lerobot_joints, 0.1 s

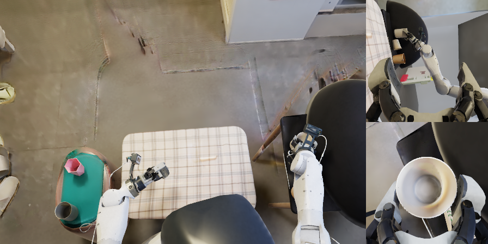R joints -81 -59 92 -61 -55 12 24, 510 -543 62, 69 -35 -64, -49 -87 -5, 77. L joints 91 -82 -85 -63 -19 -35 -66, 398 96 191, 48 -87 13, -9 9 99, 95. Camera 58 41 1375, 41 -2 -91, -7 -100 -1
{"right_j1.pos": -81.4, "right_j2.pos": -59.0, "right_j3.pos": 92.3, "right_j4.pos": -61.1, "right_j5.pos": -55.0, "right_j6.pos": 12.4, "right_j7.pos": 24.1, "right_grip.pos": 61, "left_j1.pos": 91.4, "left_j2.pos": -82.1, "left_j3.pos": -84.8, "left_j4.pos": -62.6, "left_j5.pos": -18.6, "left_j6.pos": -35.4, "left_j7.pos": -65.8, "left_grip.pos": 75}

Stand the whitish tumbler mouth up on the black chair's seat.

{"right_j1.pos": -79.8, "right_j2.pos": -58.7, "right_j3.pos": 91.5, "right_j4.pos": -58.9, "right_j5.pos": -55.9, "right_j6.pos": 12.6, "right_j7.pos": 24.0, "right_grip.pos": 60, "left_j1.pos": 91.4, "left_j2.pos": -82.0, "left_j3.pos": -84.7, "left_j4.pos": -62.6, "left_j5.pos": -18.6, "left_j6.pos": -35.4, "left_j7.pos": -65.7, "left_grip.pos": 76}
